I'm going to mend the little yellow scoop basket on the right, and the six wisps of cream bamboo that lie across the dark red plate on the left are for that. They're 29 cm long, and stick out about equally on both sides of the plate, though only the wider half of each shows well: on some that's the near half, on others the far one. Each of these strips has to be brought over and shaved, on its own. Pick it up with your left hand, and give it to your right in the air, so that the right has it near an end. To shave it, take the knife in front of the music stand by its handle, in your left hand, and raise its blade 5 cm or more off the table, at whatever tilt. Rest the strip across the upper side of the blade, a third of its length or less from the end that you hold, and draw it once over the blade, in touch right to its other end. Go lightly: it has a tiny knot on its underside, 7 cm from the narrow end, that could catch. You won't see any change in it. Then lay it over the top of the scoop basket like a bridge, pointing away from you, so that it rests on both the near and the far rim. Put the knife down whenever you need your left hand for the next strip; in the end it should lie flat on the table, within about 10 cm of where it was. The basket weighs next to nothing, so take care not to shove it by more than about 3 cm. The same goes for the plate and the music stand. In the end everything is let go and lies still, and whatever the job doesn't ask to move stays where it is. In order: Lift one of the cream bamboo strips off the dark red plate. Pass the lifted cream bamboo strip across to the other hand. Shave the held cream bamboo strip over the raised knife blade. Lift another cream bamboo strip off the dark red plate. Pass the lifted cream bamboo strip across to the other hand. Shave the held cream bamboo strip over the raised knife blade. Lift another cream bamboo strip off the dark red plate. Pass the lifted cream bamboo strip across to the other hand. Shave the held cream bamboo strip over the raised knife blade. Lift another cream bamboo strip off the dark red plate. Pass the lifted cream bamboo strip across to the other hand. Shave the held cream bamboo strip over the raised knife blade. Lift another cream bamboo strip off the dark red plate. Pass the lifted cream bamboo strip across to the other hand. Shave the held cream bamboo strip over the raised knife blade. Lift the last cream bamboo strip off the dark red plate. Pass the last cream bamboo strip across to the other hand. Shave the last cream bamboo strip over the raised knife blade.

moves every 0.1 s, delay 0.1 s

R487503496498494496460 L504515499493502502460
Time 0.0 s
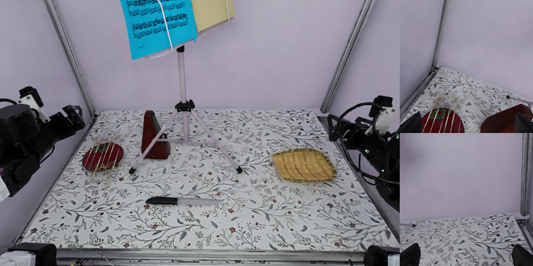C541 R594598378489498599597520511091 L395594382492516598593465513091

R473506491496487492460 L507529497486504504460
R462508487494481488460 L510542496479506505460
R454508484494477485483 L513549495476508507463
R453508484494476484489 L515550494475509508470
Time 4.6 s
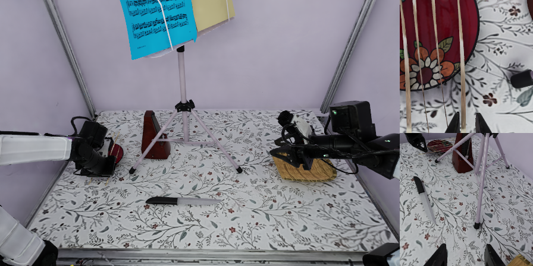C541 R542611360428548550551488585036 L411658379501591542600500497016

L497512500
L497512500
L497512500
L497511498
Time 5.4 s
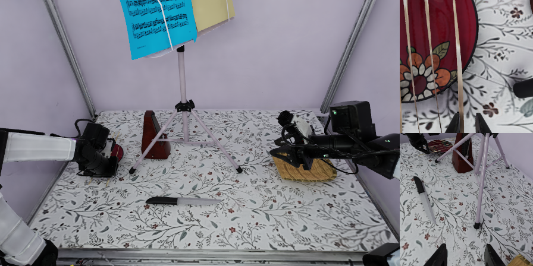C541 R542611360428548550551488585036 L411661381502591542600500497016

L496506496
L497503498
hold
hold
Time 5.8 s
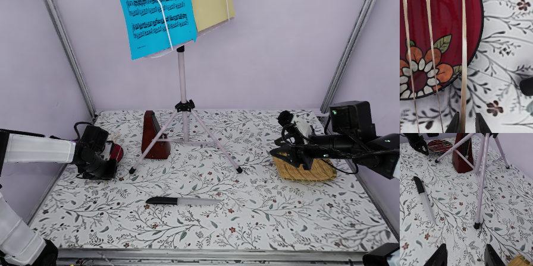C541 R542611360428548550551488585036 L410663379502591542600499498016

hold
hold
hold
L500499500501500500484
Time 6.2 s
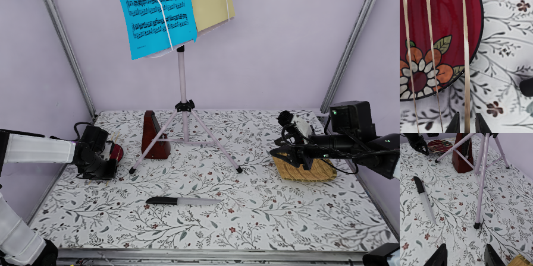C541 R542611360428548550551488585036 L410663380502591542600499498016

L500499500501500500484
L500499500501500500493
hold
hold
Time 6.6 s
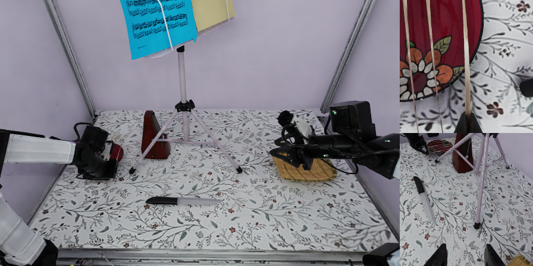C541 R542611360428548550551488585036 L410663380502590543600499498004

hold
R495501498499498498500 L500485493
R490503496499495496500 L500472486500501500497
R488503496499494495500 L500467483
R488501498499494495500 L503469473499505501497
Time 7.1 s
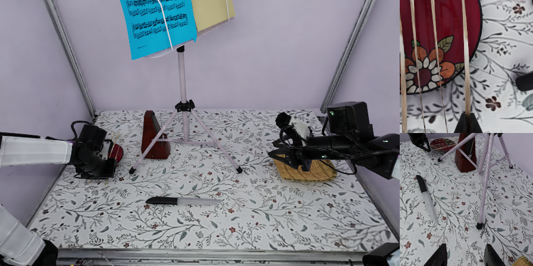C541 R540613359427550547548489587036 L410658378502590544600499498004

R489495500500494496500 L505477464497509501497
R488491500501494496500 L507482456496512502497
R490490500501495497500 L507490461495511501497
R490492499501495497500 L509492459494512502497
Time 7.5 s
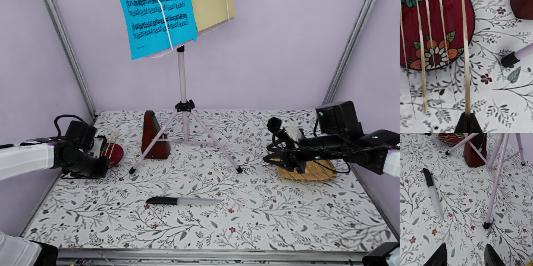C541 R537615357427554541542489590036 L410649370504588547600499492004

R490493499501494496500 L508493457494512502497
R488493498500494496500 L509490451494514502497
R490492499501495497500 L507491459495511501497
R490493499501495497500 L507491459495511501497
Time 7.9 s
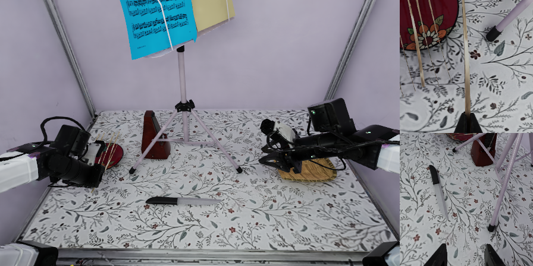C541 R533615356426558535536488593036 L412644360508588546598500482004

R490493499500494496500 L507494456494512502497
R487493499500493496500 L508493450493514502497
R490493500500495497500 L506494459494511502497
R489494498500494496500 L508494459493514502497
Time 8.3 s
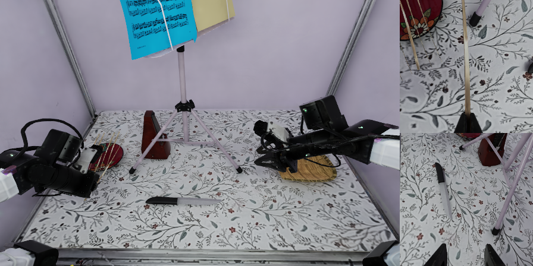C541 R530616355426560530530488595036 L414639349513588546596501471004

R487495496500493495500 L511492458493518503497
R486493498500493496500 L512491463494517503497
R485495497500492495500 L516488471496521502497
R485497496499491494500 L519485480497523502497
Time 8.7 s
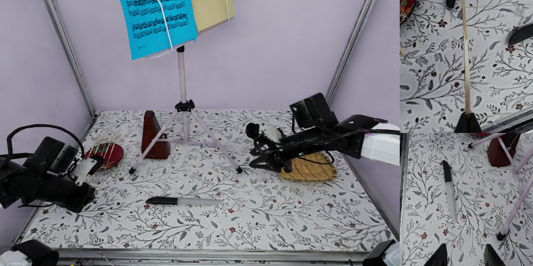C541 R526617354427564524522489597036 L416637338518589541590501457004

R482497495499489494500 L524485488498526501497
R480497494499489493500 L528487492498529501497
R481498493498489493500 L530489496498530501497
R481498492498488493500 L531489498499531501497
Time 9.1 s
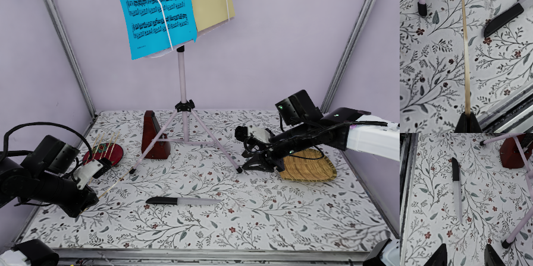C541 R519618352429569514510490599036 L423635334527590533576502435004

R482499493498488493500 L532488500500532500497
R482500492498488492500 L533486502501532499497
R482500491498488492500 L535485503501533499497
R482499490497488492500 L536485504501533498497
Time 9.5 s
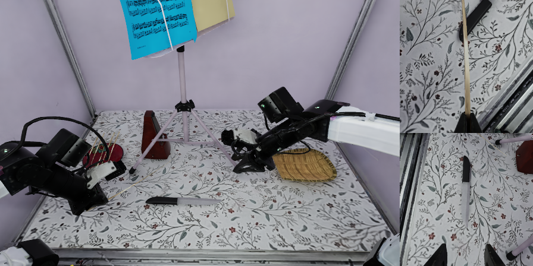C541 R514619350432573506499491600036 L429634334532592524558501418004

R483500491497488492500 L536485504502532498497
R484500491497489492500 L534486504502531497497
R485501491497489492500 L530486502502527497497
R486501490497489492500 L527486502502524496497
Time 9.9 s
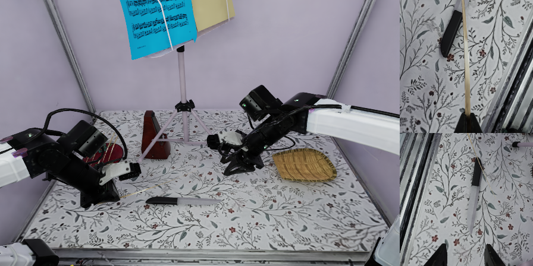C541 R507620349437578497487494599036 L436633335535593513533501406004

R486507492498492494500 L522489500501518497497
R487512493498495496500 L517490499500514497497
R490516493499497497500 L514491499500510497497
R493510497 L511492499500507497497
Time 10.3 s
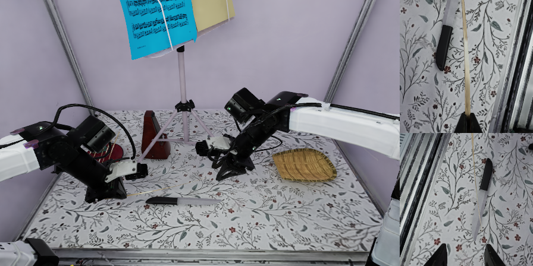C541 R502623346442581490478496598036 L441632336538592508518502402004

R493510499 L509492499499505498497
R493512501 L509492499499504498497
R493514500 L509493499499503498497
R493515500 L507494498499502498497
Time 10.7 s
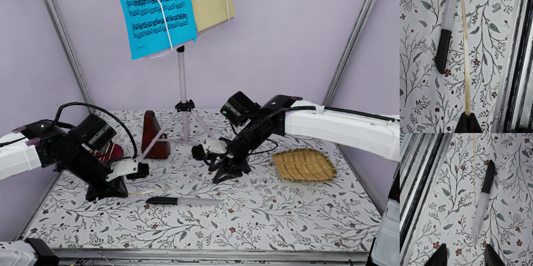C541 R499625345442581490476495597036 L442630336539592508514502401004

R494514500 L503497497
R494512501 L501499498
R494512500
R496510500498502498500
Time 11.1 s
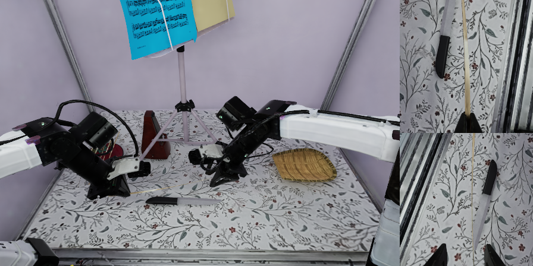C541 R498627345442581490476495597036 L443629336541591506513501401004

R497508500498502498500
R499506501498502498500
R500504501
R500503501
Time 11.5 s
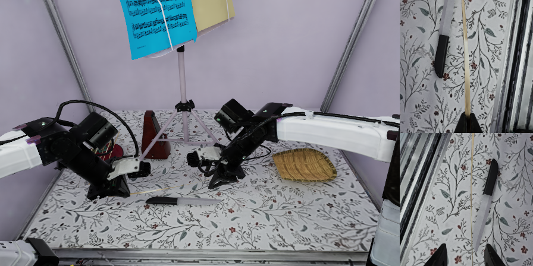C541 R497629345443581489476496597036 L443630336540591506513501401004

R500503501
R500503501
R500502501
hold
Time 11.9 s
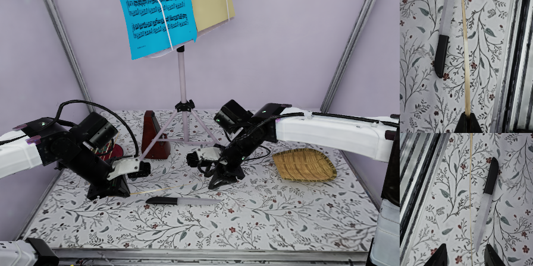C541 R497630345443582489477497597036 L443630336540591506513501401004

hold
hold
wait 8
R500499500500500501464
R499498500500500501464
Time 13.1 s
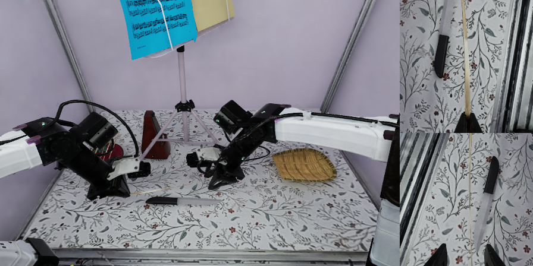C541 R497630345444582489477497597028 L443630336540591506513501401004

R499499500500500501480
hold
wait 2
L499500501500499500521
L499500501500499500521
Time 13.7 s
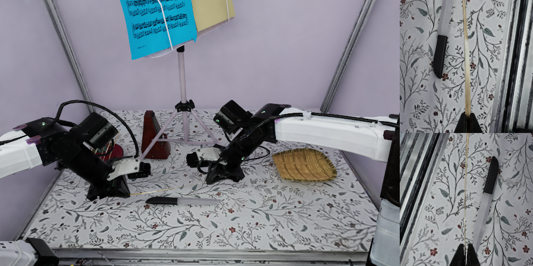C541 R497630345444582489477497597001 L443630335541591505512500401005

L499500501500499500517
hold
hold
hold
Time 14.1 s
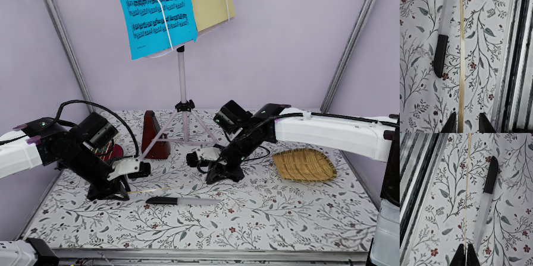C541 R497630345443582489478497598001 L443630335540591506513500401023

R508510502500502501499 L498495500
R516522504500505501499 L496490499
R524521508499513501499 L496490499
R528509515499521502499 L496493498
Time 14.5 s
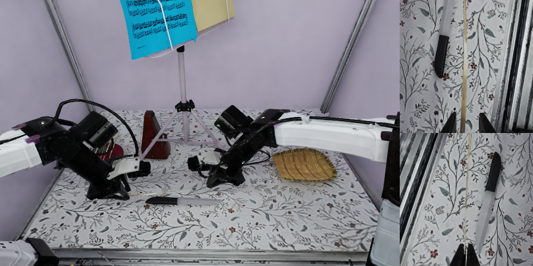C541 R499636344444582489480500598001 L443628336541591506513501401023

R522491521502523504499 L503508505499503500529
R517485522504522504499 L510520512499506498529
R515489520504520503499 L516531520500508497518
R513497516502515501499 L514527516500508496500
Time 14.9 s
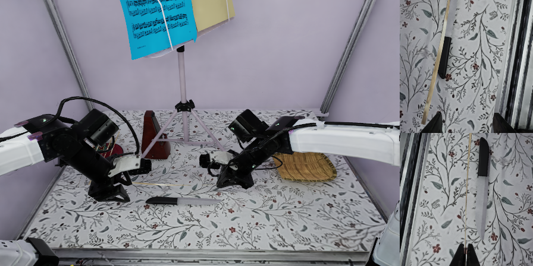C541 R505635347440580499499501600001 L445631339541591505512500401051

R515501515502514499499 L516529516500509495500
R515499515502514499499 L519528518501509494500
R517498515502515499499 L523534522500510493500
R515497512502512500499 L517529515500509495500
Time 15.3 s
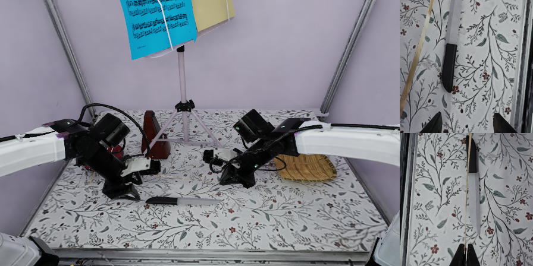C541 R507636349440580503508502600001 L449638344543590503508500400051

R514496513503512500499 L518528515501509494500
R513498512503512499499 L519527516501509493500
R514499512503512499499 L521534518500510493500
R514498512503512499499 L522539514499509494500
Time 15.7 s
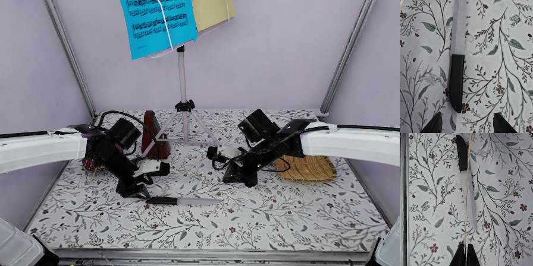C541 R509636351440580508517503598001 L454646350546589500502499400051

R514498512503511499499 L521535510501508494500
R513497512503510499499 L520527506502506494500
R511498511503508499499 L515520501501505495500
R510498509503506499499 L514518497500505496500
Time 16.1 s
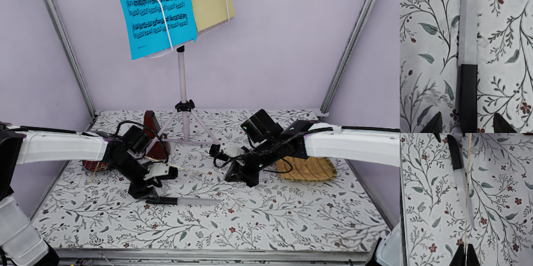C541 R511635352441580512525503597001 L459657356548588499499500400051

R510499508503505499499 L513517493499505497500
R510499508503505499499 L511518491499504498500
R509499508503505499499 L509518489498503499500
R509498508503504499499 L507517490498503499500
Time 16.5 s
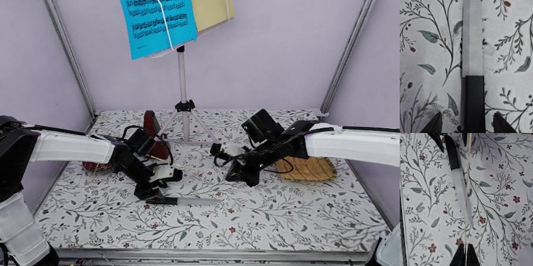C541 R511636352441580513526503596001 L462660356549587500497502400051

R507498506503504499499 L506516491497502499500
R505498505502502499499 L505516491497501499500
R503500502 L504516490497501500500
L503513490497501500500
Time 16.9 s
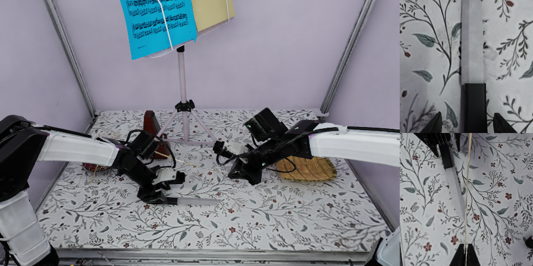C541 R513635354442580517529501596001 L464662356550587500496502400051

L502511490497501500500
L500509491
L499509491497501500500
L499509490497502500500
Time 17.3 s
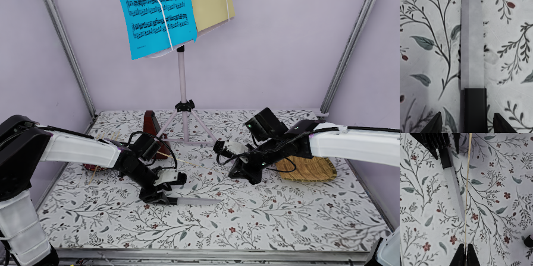C541 R513635355442580518530500595001 L465663356551586500496502400051

L498509490497502501500
L498508490497502501500
L500504493
L501501496
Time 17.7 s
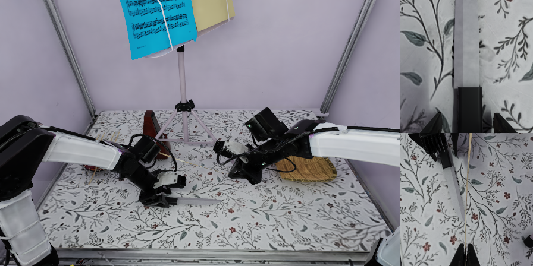C541 R513635355442580518530500595001 L465665354550587498495500400051

L501500498
hold
hold
hold
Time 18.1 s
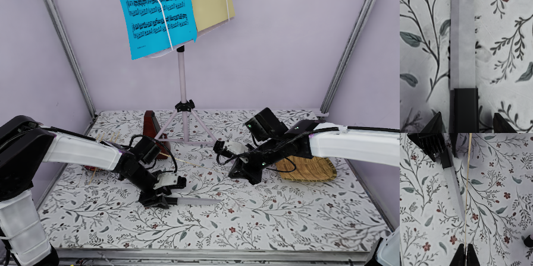C541 R513635355442580518530500595001 L465665354550587497495500400051

L500500500500500500460
L499500500500500500460
L499500500500500500463
L499500500500500500477
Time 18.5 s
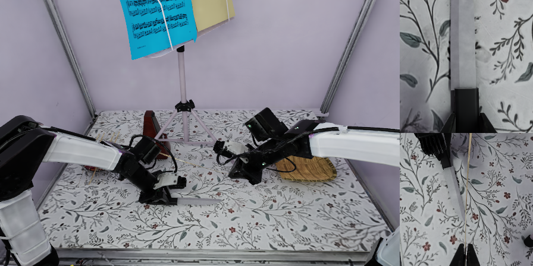C541 R514635354443580518530500595001 L465665354550586497495499400024

L499500500500500500477
L499500500500500500477
R499501500 L502486497500496500490
R499501501 L505472495500493500490
R499502501 L510467491500485500490
R499503501 L515464490501479499490
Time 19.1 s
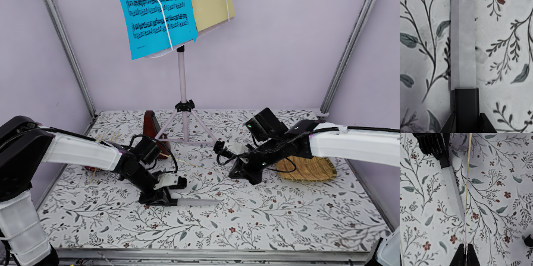C541 R514635354443580518530500595001 L465664352549587496496498400024

R499503501 L517467492502473499490
R499504501 L515474492501469500490
R499504502 L515477495501467500490
R499505502501499500499 L516475499503465498490
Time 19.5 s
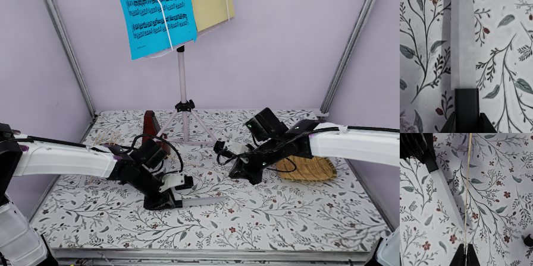C541 R514635355443580518530500595001 L471657345548588504513497401024

R499505502 L517473501504465497490
R499506501 L517471502505464497490
R499506502 L518470502505464496490
R499507502 L519467503505464496490
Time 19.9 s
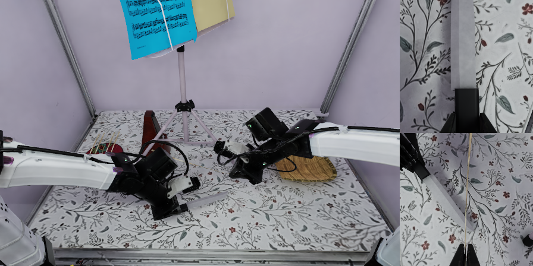C541 R514635355443580518529500596001 L475655339542590514537497407024

R499507502 L521462505506464495490
R498508502 L522460506507463494490
R498508502500499500499 L520462504506463495490
R498508502 L516467503505464497490
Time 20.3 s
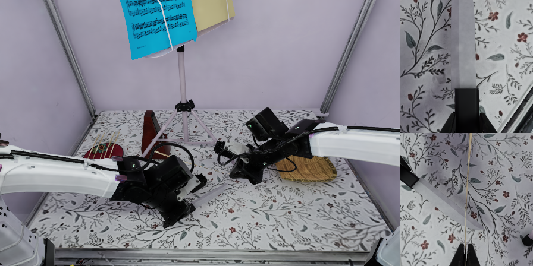C541 R514635355443580518529499596001 L481649335537589526560498420024

R498507502 L509475507505471498490
R498506502 L503474510505477498490
R498505502 L499474513506482498490
R498505502 L501471513506486498490
